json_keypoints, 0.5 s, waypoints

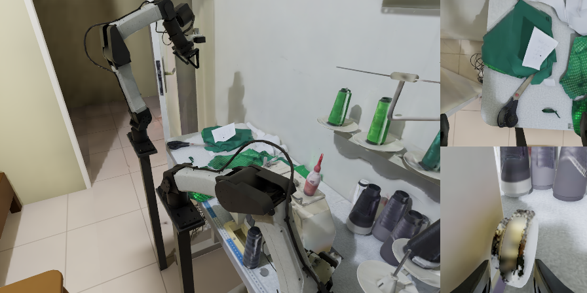R 245 -571 56, 94 30 -18, 29 -96 -7, 34. L 278 269 396, 45 -1 -89, 2 -100 2, 98. Camera -180 -806 659, 42 75 -51, 87 -49 0
{"right": {"points": [132.4, -606.8, 78.0, 237.2, -545.6, 58.1, 252.7, -597.3, 54.2]}, "left": {"points": [224.0, 270.4, 503.7, 278.8, 209.8, 397.7, 276.7, 328.0, 395.0]}}

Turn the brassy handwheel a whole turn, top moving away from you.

{"right": {"points": [132.6, -607.5, 84.9, 240.9, -560.1, 60.5, 248.0, -584.1, 58.5]}, "left": {"points": [223.9, 270.3, 503.7, 278.7, 209.8, 397.8, 276.6, 327.9, 395.0]}}
